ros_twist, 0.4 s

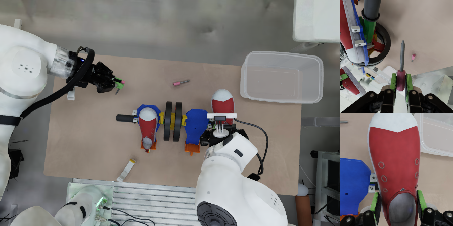R 441 -179 230, 46 -28 -84, 12 -92 37, 55. L 574 209 186, -9 -70 -71, 83 34 -45, 12. Camera 448 11 819, 5 0 -100, 8 -100 0

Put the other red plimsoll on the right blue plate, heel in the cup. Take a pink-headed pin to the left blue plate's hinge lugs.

right_twist: {linear: {x: -0.069, y: 0.081, z: -0.064}, angular: {x: 0.20, y: -0.37, z: -0.14}}
right_gripper: {position: 0.015}
left_twist: {linear: {x: -0.039, y: -0.049, z: 0.019}, angular: {x: -0.35, y: 0.21, z: 0.26}}
left_gripper: {position: 0.000}
